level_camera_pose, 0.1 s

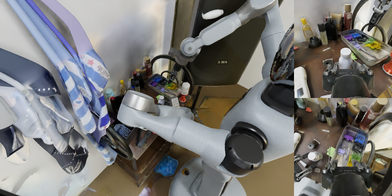R 150 783 811, -25 96 13, 33 -5 94, 47. L 92 878 697, -29 57 77, 93 0 36, 43. Camera 917, 0 77 64, 100 0 0
R537696453475596513533495594047 L523719424471557577593500536043

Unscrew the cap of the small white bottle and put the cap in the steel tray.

R537696453475596514532495595046 L523720424471557577593500536025
